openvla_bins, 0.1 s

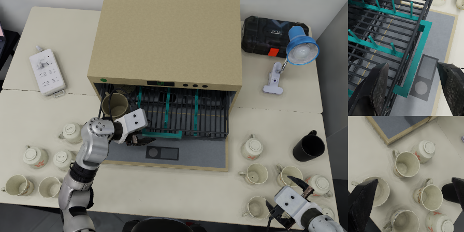R 275 196 746, -30 -30 91, 64 -77 -5, 82. L -70 43 837, 75 4 66, 26 90 -35, 52. Camera 958, 0 -40 -92

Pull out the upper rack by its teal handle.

128 128 128 128 128 128 255 129 127 129 125 128 128 160
